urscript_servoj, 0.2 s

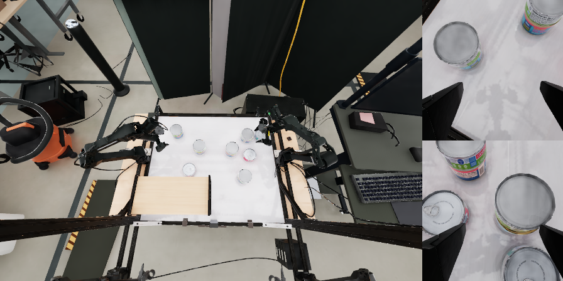R joints -64 63 39 -49 -31 -61, 147 -288 105, -2 57 -82, 100 4 0, 80. L joints 31 42 43 -60 0 1, 94 297 151, 25 -43 -86, -87 -49 -1, 79. Camera -305 -3 1023, 41 1 -91, 2 -100 -1
servoj([-1.1092, 1.0945, 0.6763, -0.8596, -0.5474, -1.0651]) # right
rq_move(0) # right
servoj([0.5326, 0.7406, 0.7455, -1.0506, -0.0001, 0.0196]) # left
rq_move(4) # left

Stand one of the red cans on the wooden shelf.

servoj([-1.0929, 0.8114, 0.4718, -0.8997, -0.6972, -1.0782]) # right
rq_move(0) # left
